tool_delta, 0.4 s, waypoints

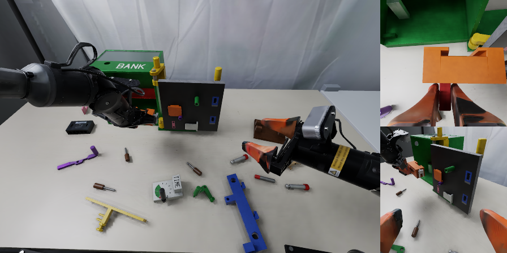R 160 288 270, -71 23 67, 69 3 72, 99. L -177 359 385, -4 85 52, 99 10 -9, 12. Camera 481, 0 70 72, 100 0 0

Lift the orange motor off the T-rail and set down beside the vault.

R500500500500500500501 L484421550505498506488
